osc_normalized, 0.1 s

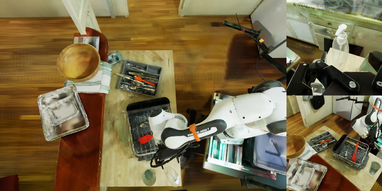R 391 319 268, -46 65 -60, 82 57 -1, 84. Camera 565 249 1239, 7 -28 -96, -97 -26 0

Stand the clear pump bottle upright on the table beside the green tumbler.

done
